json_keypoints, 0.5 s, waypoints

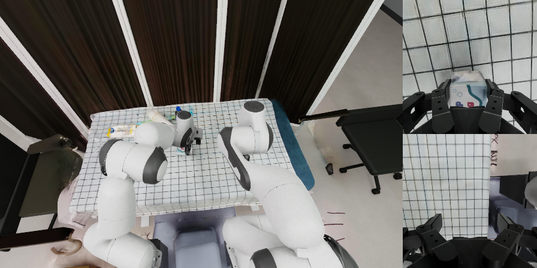R 329 -259 301, -2 1 -100, -100 3 2, 85. L 539 -14 46, -1 0 -100, -99 15 1, 51. Camera -135 -48 1167, 57 -4 -82, -10 -99 -2
{"right": {"points": [331.0, -260.0, 421.0, 381.0, -260.2, 299.9, 276.1, -257.5, 302.1]}, "left": {"points": [540.2, -13.9, 166.4, 504.2, -8.3, 46.7, 574.4, -18.7, 46.1]}}

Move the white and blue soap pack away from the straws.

{"left": {"points": [540.2, -14.6, 149.1, 524.1, -12.3, 29.2, 554.7, -16.8, 29.0]}}
